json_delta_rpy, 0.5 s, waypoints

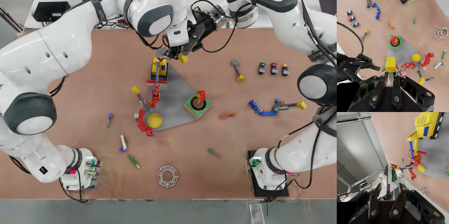R 477 -31 403, -46 81 -37, -22 -51 -83, 56. L 414 -13 426, 7 -12 -99, -83 55 -12, 15. Camera -83 20 1058, 34 0 -94, 0 -100 0

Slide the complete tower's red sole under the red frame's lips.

{"right": {"position": {"x": -14.6, "y": 27.4, "z": -13.5}, "rotation": {"roll": 0.0, "pitch": -0.1, "yaw": 0.0}}, "left": {"position": {"x": 0.1, "y": 0.9, "z": -1.2}, "rotation": {"roll": 0.0, "pitch": 0.0, "yaw": 0.1}, "grip": 0.00}}
